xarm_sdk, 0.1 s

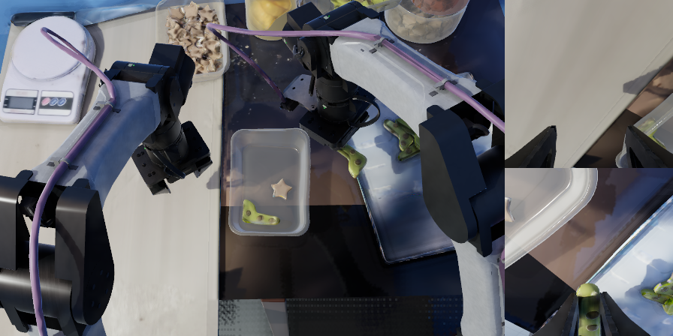R 361 -123 98, -9 -6 -99, 66 -75 -2, 14. L 343 132 92, -7 2 -100, 38 -93 -4, 47. Camera -1 8 860, 41 1 -91, -14 -99 -8
right.set_servo_cartesian([361.2, -122.9, 97.9, -179.0, 6.1, 41.3])
right.set_gripper_position(130)
left.set_servo_cartesian([342.8, 132.4, 91.6, -177.6, 3.1, 22.2])
left.set_gripper_position(443)

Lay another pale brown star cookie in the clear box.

right.set_servo_cartesian([349.3, -94.7, 107.4, -178.8, 2.8, 45.4])
right.set_gripper_position(116)
left.set_servo_cartesian([350.5, 169.1, 106.2, -179.9, 0.8, 17.6])
left.set_gripper_position(444)
